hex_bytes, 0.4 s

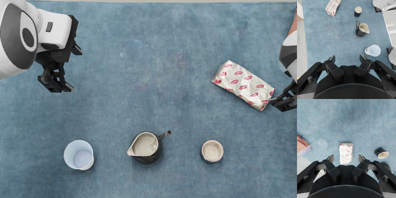R 333 889 339, -28 94 18, -54 0 -84, 85. L -175 813 352, 34 94 -6, -16 -1 -99, 85. Camera 1006, 0 94 33, 100 0 0

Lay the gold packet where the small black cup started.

802805804800800800000800800800800800800000
